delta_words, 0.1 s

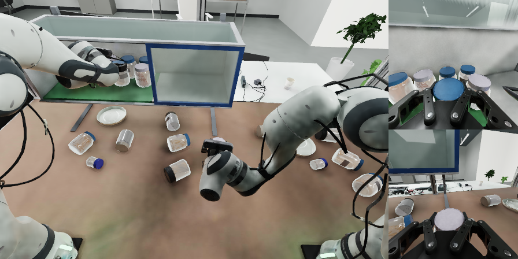R 144 690 609, 22 28 94, 98 -2 -22, 73. L -377 446 919, 24 27 93, 97 0 -25, 70. Camera 822, 2 71 71, 100 -3 0

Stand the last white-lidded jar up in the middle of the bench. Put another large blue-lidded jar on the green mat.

R left 13 down 3 near 1 tipaway 1 ccw 1 tipleft 1 close 10 L right 10 up 4 away 11 tipaway 1 tipright 1 close 10
